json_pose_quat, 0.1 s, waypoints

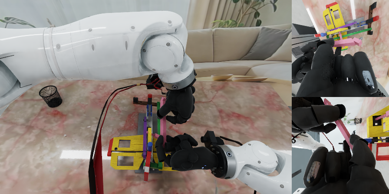R 318 -66 269, 61 60 -52, 28 -77 -57, 10, tips 7 -146 184, 14 -153 177, -26 -133 97, -14 -131 88, 7 -125 77. L 372 -69 303, -4 58 -81, 29 -77 -57, 23, tips -40 134 191, -34 151 184, -41 124 94, -31 126 85, -12 122 85. Camera 96 -12 689, 68 -1 -73, 0 -100 1
{"right": {"position": [0.318, -0.066, 0.269], "rotation": [0.337, -0.870, -0.020, -0.359], "gripper": 0.010, "thumb": [0.007, -0.146, 0.184], "index": [0.014, -0.153, 0.177], "middle": [-0.026, -0.133, 0.097], "ring": [-0.014, -0.131, 0.088], "little": [0.007, -0.125, 0.077]}, "left": {"position": [0.372, -0.069, 0.303], "rotation": [0.304, -0.941, -0.145, -0.025], "gripper": 0.023, "thumb": [-0.040, 0.134, 0.191], "index": [-0.034, 0.151, 0.184], "middle": [-0.041, 0.124, 0.094], "ring": [-0.031, 0.126, 0.085], "little": [-0.012, 0.122, 0.085]}}

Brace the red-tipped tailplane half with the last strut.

{"right": {"position": [0.318, -0.066, 0.270], "rotation": [0.338, -0.869, -0.023, -0.361], "gripper": 0.000, "index": [0.014, -0.154, 0.178]}, "left": {"position": [0.367, -0.069, 0.298], "rotation": [0.305, -0.941, -0.145, -0.024], "gripper": 0.005, "thumb": [-0.034, 0.140, 0.189], "index": [-0.031, 0.145, 0.181], "little": [-0.012, 0.123, 0.085]}}
